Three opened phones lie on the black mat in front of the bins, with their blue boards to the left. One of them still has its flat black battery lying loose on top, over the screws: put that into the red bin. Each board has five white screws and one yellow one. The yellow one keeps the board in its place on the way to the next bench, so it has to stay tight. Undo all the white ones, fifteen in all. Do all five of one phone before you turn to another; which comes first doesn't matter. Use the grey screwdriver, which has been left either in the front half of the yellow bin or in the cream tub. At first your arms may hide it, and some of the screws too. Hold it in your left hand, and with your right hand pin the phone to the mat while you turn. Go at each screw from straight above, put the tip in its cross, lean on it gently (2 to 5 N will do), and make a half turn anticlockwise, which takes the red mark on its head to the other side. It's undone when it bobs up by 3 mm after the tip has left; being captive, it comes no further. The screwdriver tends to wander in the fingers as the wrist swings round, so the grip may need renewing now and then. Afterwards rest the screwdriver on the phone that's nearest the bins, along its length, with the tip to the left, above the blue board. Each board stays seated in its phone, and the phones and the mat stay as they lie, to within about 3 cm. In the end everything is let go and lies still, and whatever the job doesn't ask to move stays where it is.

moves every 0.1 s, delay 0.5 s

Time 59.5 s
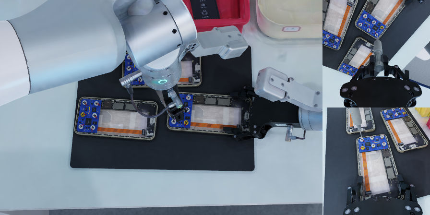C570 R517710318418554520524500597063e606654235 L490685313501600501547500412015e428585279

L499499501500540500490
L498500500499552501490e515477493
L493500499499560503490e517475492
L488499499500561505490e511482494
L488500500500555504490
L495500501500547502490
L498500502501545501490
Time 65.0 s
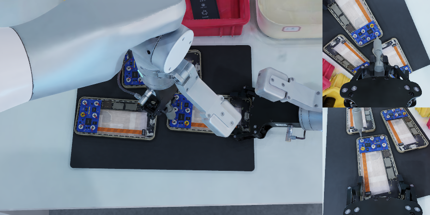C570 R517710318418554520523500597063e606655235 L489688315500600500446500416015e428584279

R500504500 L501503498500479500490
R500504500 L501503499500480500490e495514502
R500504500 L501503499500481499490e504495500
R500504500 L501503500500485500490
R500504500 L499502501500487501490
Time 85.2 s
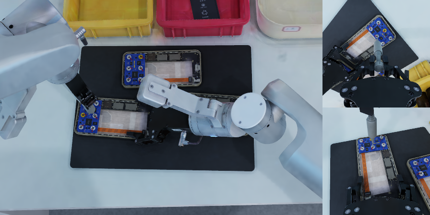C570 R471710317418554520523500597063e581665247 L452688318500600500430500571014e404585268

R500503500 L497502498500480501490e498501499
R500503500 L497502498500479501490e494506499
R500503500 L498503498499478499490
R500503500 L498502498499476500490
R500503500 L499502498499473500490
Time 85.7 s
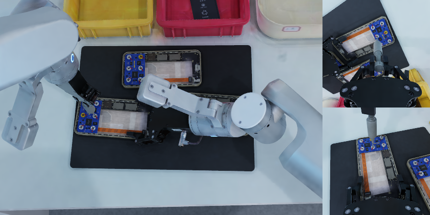C570 R471710317418554520523500597063e581665247 L452688318501600500413500549014e405582268

R500503500 L499502498500470500490e489512498
R500503500 L499502497500468501490e483520497
R500503500 L499503498499463500490
R500503500 L499503498499460500490
R500503500 L498502498500458500490e490514498
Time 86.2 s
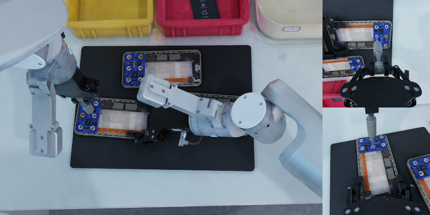C570 R471710317418554520523500597063e581665247 L451688318501600500400501507015e405581267

R500503500 L498502498500457500490e488517498
R500503500 L499503497499457499490
R500503500 L499502497499458500490
R500503500 L499502497499461500490
R500503500 L499503497500465500490
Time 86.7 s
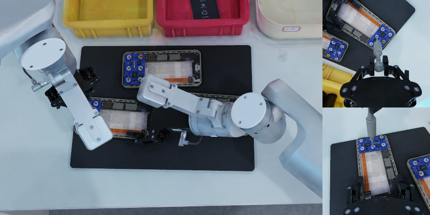C570 R471710317418554520523500597063e581665247 L451688318500600500418500442015e402585267

R500503500 L500503497500468500490
R500503500 L500502498499471500490
R500503500 L500502498499474499490
R500503500 L500503498500476499490
R500503500 L500503498500478500490
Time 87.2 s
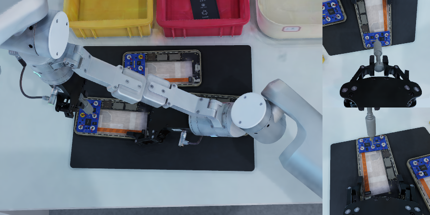C570 R471710317418554520523500597063e581665247 L450688318500600501484501401014e399590266

R500503500 L500502498499479500490
R500503500 L500502498499480499490
R500503500 L499502498500481500490
R500503500 L499502498499482501490e510481503
R500503500 L500502498499482501490e509487503
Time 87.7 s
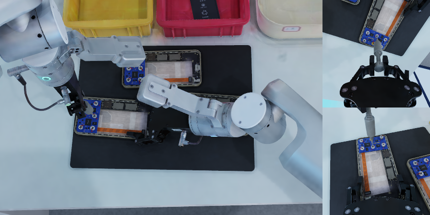C570 R471710317418554520523500597063e581665247 L451688317500600501534501406014e397595266

R500503500 L500502499499484501490
R500503500 L500502500499487500490
R500501500 L500494500500493500490
R500499500 L500485499e506482496
L499488498500521500490e500492496
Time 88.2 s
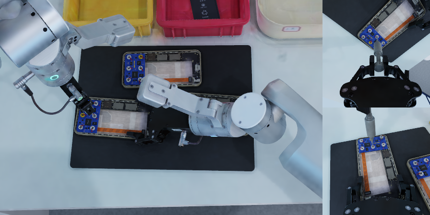C570 R471710317418554520523500597063e581665247 L451688317501600501566500425015e399591267

L498495499500542500490
L498500494498554501490
L496501491498564502490e507482496
L491500486497570505490e504485495
L488500482497572506490e499492494
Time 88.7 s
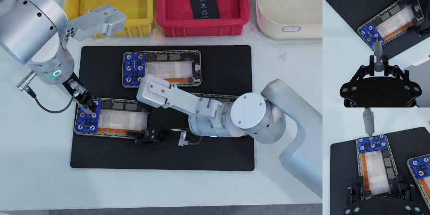C570 R471710317418554520524500597063e581665247 L451685318500600501574500433015e402586266

L488500482497570506490
L490500485498562504490
L495500490499553502490e486513495
L498500493499548501490e482522497
L504502494499546499490
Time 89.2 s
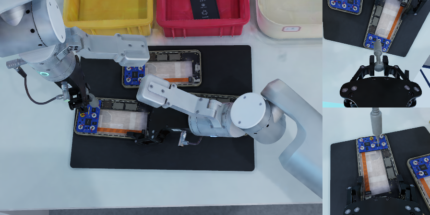C570 R471710316418554520524500597063e581665247 L453685318504600503508503400015e402582265

L503501495500547499490
L502501496500547499490
L501502497499547500490e491519501
L502503498499547500490e490525503
L505504499499546499490
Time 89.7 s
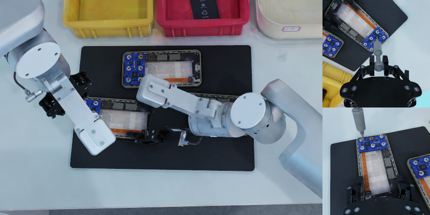C570 R471710316418554520524500597063e581665247 L450685314500600500416500446014e398584263

L504503499499546499490
L504503498499547498490
L498501497499532501490
L495500494498521502490e505489501
L495500495498510502490
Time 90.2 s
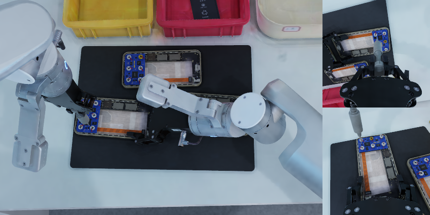C570 R471710316418554520524500597063e581665247 L450686312499600500406499535014e396589263

L499500498
hold
hold
hold
R500501500 L499501499
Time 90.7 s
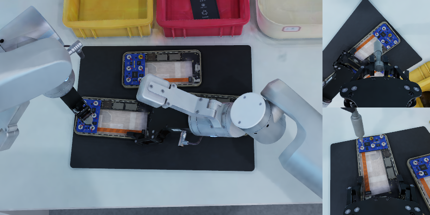C570 R471710316418554520524500597063e581665247 L451686312500600500434500575014e397589264

R500502500 L499503499
R500503500 L499504499e506489501
R500504500 L499505500e508487502
R500504499 L498504500
R501504499 L499504500
R501504499 L499503499500493500490
R500503499 L498503498500486500490
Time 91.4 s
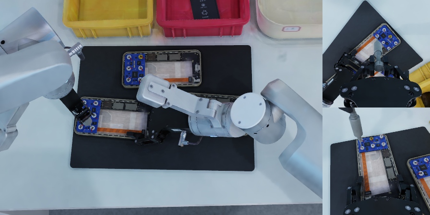C570 R471710317418554520524500597063e581665247 L451687312500600500434500575014e397588264

R500503499 L498502498500483500490
R501504499 L498502498499482500490
R501504499 L498502498499482501490
R501503499 L498502498499481501490
R501503499 L498502498500479500490e497503499
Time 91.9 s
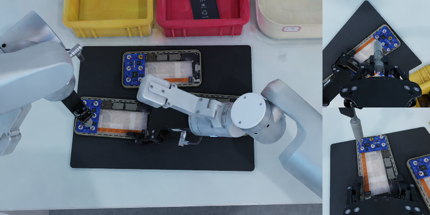C570 R471710317418554520524499597063e581665247 L451688312500600500429500570014e400585264

R500503499 L498502498500477500490e492509498
R500504499 L499502498499475500490
R501504499 L499502498499474500490
R501503499 L498502498499471500490e492509499
R501503499 L498502498500467500490e487517498
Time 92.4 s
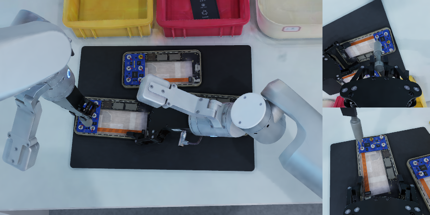C570 R471710317418554520524499597063e581665247 L451688312500600500409500541014e403580264

R500504499 L499503499500463500490
R500504499 L499502499499460500490
R501503499 L498502499499459500490e491516499
R501503499 L498502499500458500490e489519498
R501504499 L498502498500457500490
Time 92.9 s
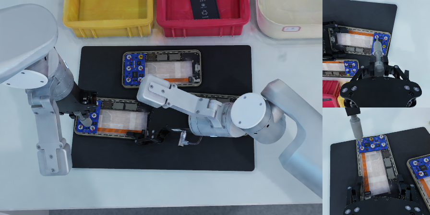C570 R471710317418554520524499597063e581665247 L450688312501600500401501490015e400582263

R501504499 L499502498499458500490
R500503499 L498502499499461500490
R501503499 L498502499499464500490
R501504499 L499502498500468500490
R500504499 L499503498500470500490
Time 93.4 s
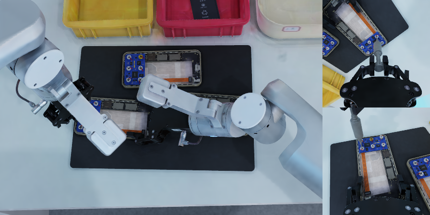C570 R471710317418554520524499597063e581665247 L450688312501600501437501422014e396588263

R501503499 L499502499500474500490
R501504499 L499502499499476500490
R501504499 L499502499499477500490
R501503499 L499503499500479500490
R501503499 L499503499500480500490
